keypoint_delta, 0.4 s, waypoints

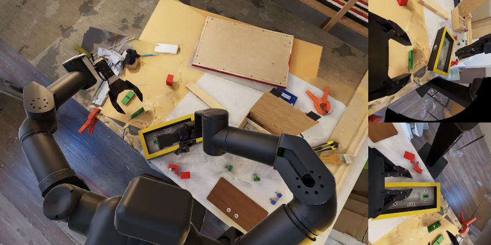R -32 860 153, -32 94 -11, -33 -1 94, 35. L -234 909 345, 45 71 -55, -77 0 -63, 96. Camera 957, 1 96 29, 100 -1 0

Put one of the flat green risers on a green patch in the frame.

R500500500501500496499500504 L508532491496499497504499502
